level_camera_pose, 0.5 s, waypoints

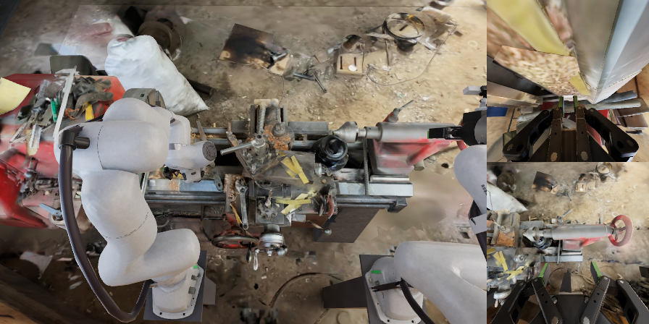R 575 725 454, 2 86 51, 100 -2 -2, 88. L -349 1114 543, -65 74 18, -28 0 -96, 23. Camera 1129, -1 89 45, 100 2 0
R644681364502586551600498498088 L413779386435574518472500404023

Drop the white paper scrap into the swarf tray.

L412776386435573519471499404000
